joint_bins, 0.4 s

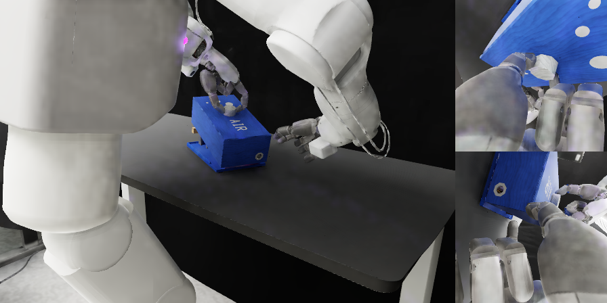R joints 34 -56 35 74 -73 27 25, 371 -197 91, -35 87 -35, -85 -14 50, 25, tips -41 -82 195, -38 -113 194, -19 -80 97, 0 -82 92, 20 -87 81. L joints 124 -4 -59 109 -61 -22 -27, 362 -41 148, -2 -7 -100, 89 -45 1, 30, tips -43 81 196, -42 120 197, -17 78 100, 1 80 93, 21 82 84. Camera -416 -699 347, 73 62 -30, 65 -76 0

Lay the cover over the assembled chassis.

128 128 128 128 128 128 128 71 128 128 128 128 128 128 128 128 128 128 128 128 128 128 128 122 123 129 125 121 130 127 0 128 128 128 128 128 128 128 128 128 128 128 128 128 128 128
